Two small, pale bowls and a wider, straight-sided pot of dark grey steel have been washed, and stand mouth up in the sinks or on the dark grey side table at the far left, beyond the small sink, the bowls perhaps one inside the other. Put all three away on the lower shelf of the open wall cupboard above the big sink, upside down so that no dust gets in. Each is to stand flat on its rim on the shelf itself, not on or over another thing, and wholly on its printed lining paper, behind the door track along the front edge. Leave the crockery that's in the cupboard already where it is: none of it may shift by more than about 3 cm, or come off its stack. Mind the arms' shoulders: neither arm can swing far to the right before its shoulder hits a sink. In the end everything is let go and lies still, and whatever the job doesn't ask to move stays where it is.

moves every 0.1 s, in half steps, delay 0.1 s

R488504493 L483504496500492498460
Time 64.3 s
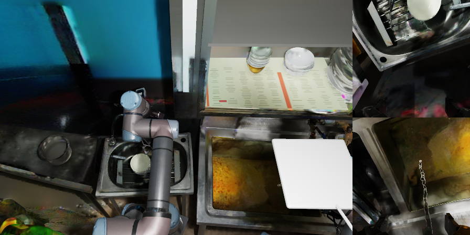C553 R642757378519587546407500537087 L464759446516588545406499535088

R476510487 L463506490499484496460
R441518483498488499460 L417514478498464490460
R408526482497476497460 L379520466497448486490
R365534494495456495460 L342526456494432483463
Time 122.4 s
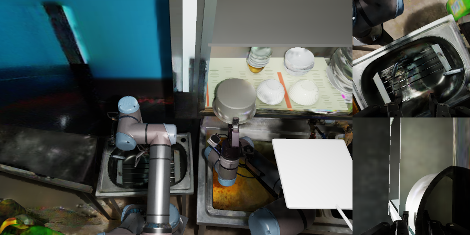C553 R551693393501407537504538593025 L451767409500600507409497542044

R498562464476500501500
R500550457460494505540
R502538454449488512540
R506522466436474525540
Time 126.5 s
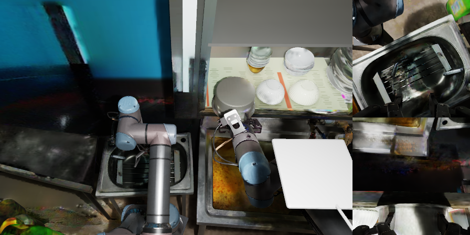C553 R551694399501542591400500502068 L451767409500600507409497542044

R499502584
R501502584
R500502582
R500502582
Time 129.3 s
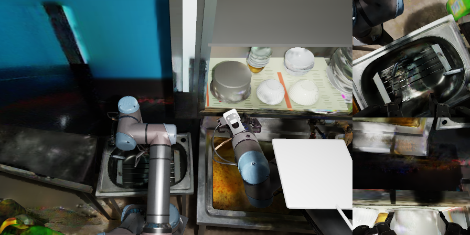C553 R551693396501542591400500501068 L451767409500600507409497542044

R501498496
hold
hold
hold
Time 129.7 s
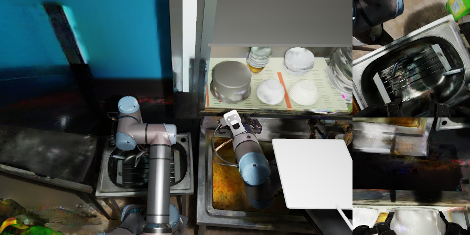C553 R551693395501542591400500502068 L451767409500600507409497542044

hold
hold
hold
hold
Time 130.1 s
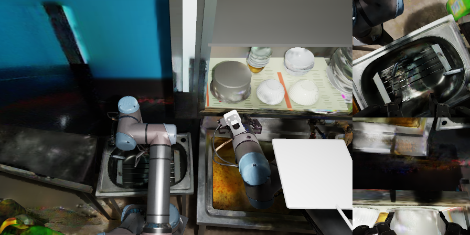C553 R551693395501542591400500502068 L451767409500600507409497542044

hold
hold
hold
hold
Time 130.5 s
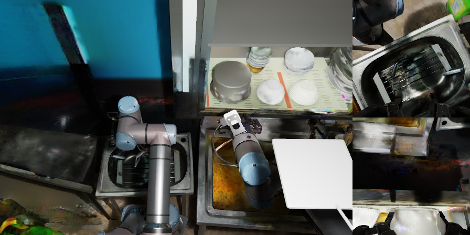C553 R551693395501542591400500502068 L451767409500600507409497542044

hold
hold
hold
hold
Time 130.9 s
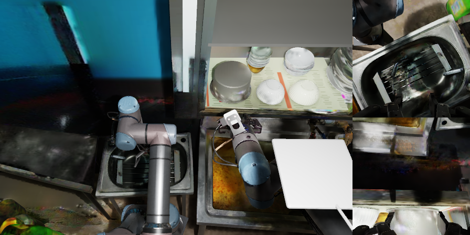C553 R551693396501542591400500502068 L451767409500600507409497542044

done
